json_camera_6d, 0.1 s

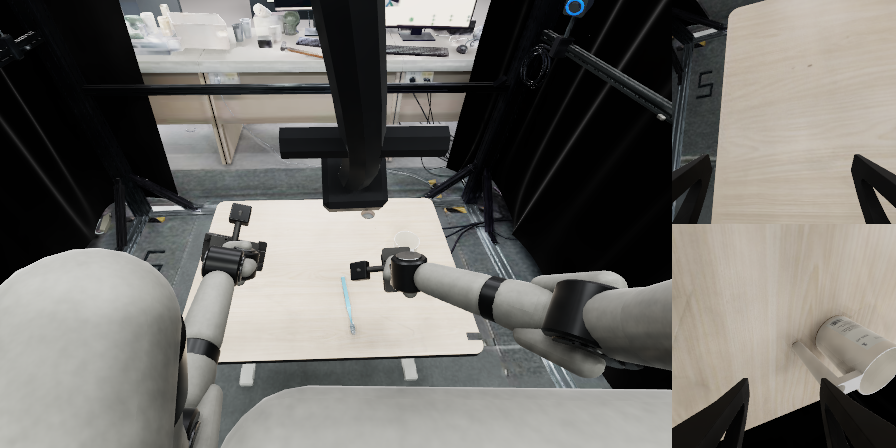R 148 132 845, 7 32 94, -5 -94 33, 45. L -241 61 811, -18 -5 98, 96 19 19, 89. Base. Camera 828, 1 -70 -72
{"right": {"position": [0.148, 0.132, 0.845], "rotation": [-0.996, 0.066, 0.052, -0.045, -0.944, 0.326], "gripper": 0.045}, "left": {"position": [-0.241, 0.061, 0.811], "rotation": [0.191, -0.981, -0.011, 0.964, 0.186, 0.189], "gripper": 0.089}, "base": [0.000, 0.000, 0.000]}

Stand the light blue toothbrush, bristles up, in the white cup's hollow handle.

{"right": {"position": [0.135, 0.138, 0.847], "rotation": [-0.983, 0.185, -0.011, -0.176, -0.914, 0.366], "gripper": 0.045}, "left": {"position": [-0.241, 0.061, 0.811], "rotation": [0.191, -0.981, -0.011, 0.964, 0.186, 0.189], "gripper": 0.089}, "base": [0.000, 0.000, 0.001]}
